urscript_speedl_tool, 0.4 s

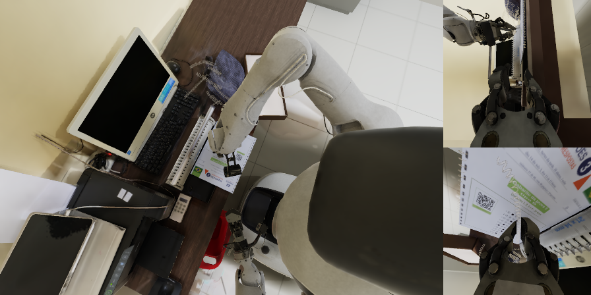R 3 909 214, -1 100 5, -98 0 -21, 8. L 37 921 -44, -27 0 96, -1 100 0, 26. Camera 960, 0 97 25, 100 0 0

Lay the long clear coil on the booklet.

speedl(in_tool([0.008, 0.012, 0.021, 0.00, 0.00, 0.00]), a=5) # right
rq_move(255) # right
speedl(in_tool([0.000, 0.000, 0.000, 0.00, 0.00, 0.00]), a=5) # left
rq_move(199) # left
